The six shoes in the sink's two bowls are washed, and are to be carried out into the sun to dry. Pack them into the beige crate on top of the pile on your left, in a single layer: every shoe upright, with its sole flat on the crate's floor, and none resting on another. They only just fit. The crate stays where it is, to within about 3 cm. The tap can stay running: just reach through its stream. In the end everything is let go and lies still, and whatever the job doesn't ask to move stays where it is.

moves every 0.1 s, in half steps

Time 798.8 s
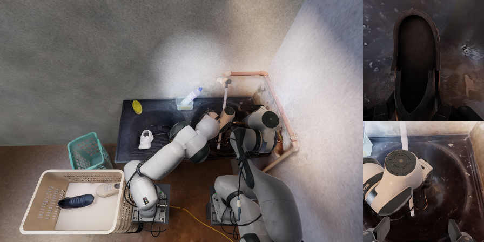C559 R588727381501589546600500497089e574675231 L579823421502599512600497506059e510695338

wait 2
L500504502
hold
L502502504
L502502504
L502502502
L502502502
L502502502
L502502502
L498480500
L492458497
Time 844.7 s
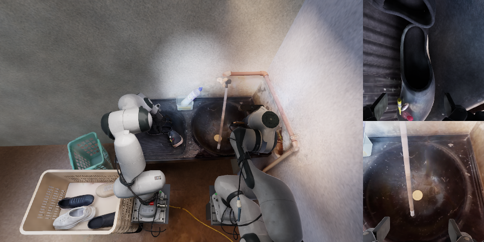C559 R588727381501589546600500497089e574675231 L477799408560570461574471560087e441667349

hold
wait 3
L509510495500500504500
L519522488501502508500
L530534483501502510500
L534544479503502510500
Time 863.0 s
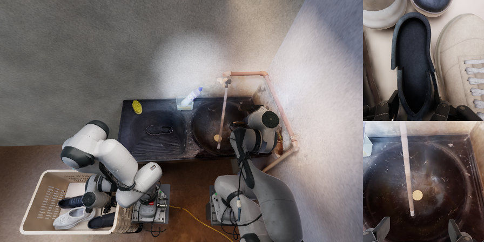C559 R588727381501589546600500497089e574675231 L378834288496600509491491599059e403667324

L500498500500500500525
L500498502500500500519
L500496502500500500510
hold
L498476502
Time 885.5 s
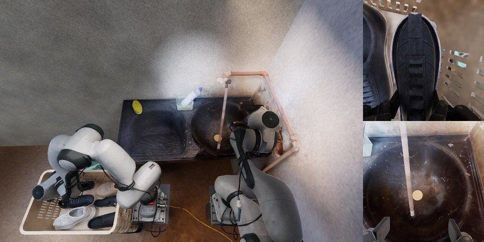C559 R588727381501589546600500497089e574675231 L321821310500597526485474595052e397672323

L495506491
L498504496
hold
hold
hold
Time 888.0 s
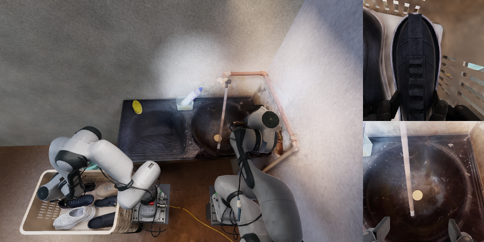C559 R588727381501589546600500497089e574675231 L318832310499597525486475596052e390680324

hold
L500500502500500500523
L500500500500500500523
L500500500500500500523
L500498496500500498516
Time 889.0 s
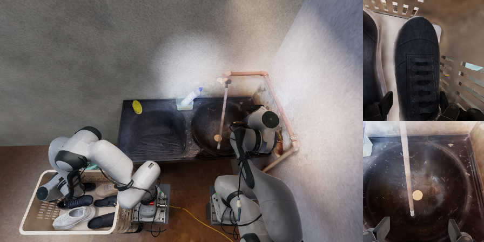C559 R588727381501589546600500497089e574675231 L317830309498597525486475596074e391679324

L506410483
L518384484
L531366489
L545342489503498494500
L556324488505498494500
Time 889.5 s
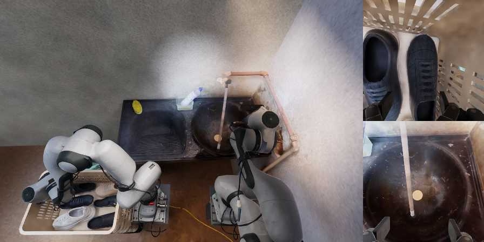C559 R588727381501589546600500497089e574675231 L314811303497597522488477597074e400668319

L564310489507498495500
L567306491507498495500
L569310495509498495500
L568318499509498495500
L564344505511496495500
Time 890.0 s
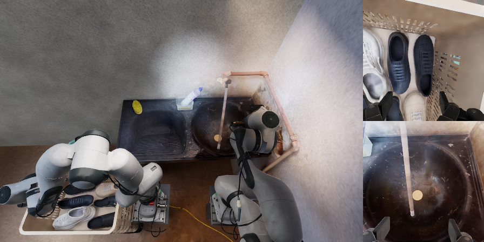C559 R588727381501589546600500497089e574675231 L318777296498598521487479597074e421653302

L560366506510496497500
L553400512508498497500
L545428513506498497500
L537460514
L531484511
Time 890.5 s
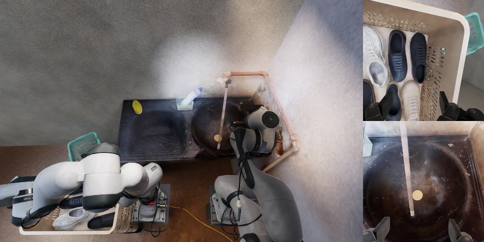C559 R588727381501589546600500497089e574675231 L322759295496597526487474596074e435649286

L527498511
L525504511497500494500
L523504510497500494500
L521502510497500494500
L517502510
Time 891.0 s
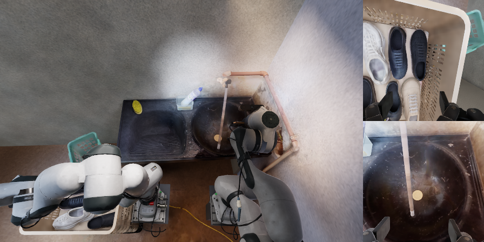C559 R588727381501589546600500497089e574675231 L324759296498597525486475596074e436649285

L511500507
L506498503
L504498502
hold
hold
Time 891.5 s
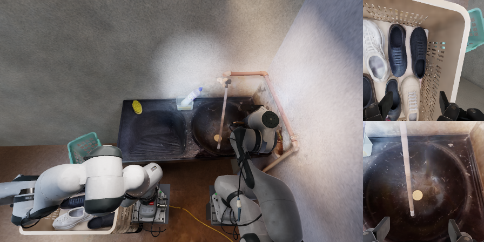C559 R588727381501589546600500497089e574675231 L326759297499597525486475596074e437649284

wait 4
L496502498
L496502498
L496502498
L496502498
L496502498
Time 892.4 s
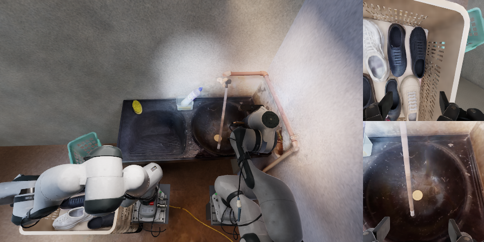C559 R588727381501589546600500497089e574675231 L326759297499597525486475596074e438649284

hold
hold
hold
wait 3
L496498500
L496496500
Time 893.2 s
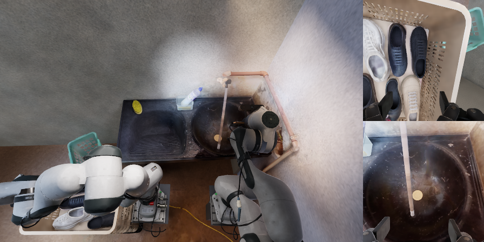C559 R588727381501589546600500497089e574675231 L326760297500597525486476596074e437649284

done
